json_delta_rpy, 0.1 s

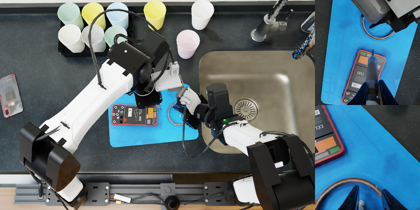R 281 -75 29, 36 68 -64, 88 -47 -1, 25. L 273 7 158, -7 -22 -97, -97 -21 12, 14. Camera 55 -14 887, 26 1 -96, 0 -100 -1

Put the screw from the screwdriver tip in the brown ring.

{"right": {"position": {"x": -0.4, "y": 0.5, "z": -0.1}, "grip": 0.27}, "left": {"position": {"x": -2.7, "y": 8.6, "z": -0.4}, "rotation": {"roll": 1.4, "pitch": -1.1, "yaw": -3.6}, "grip": 0.00}}
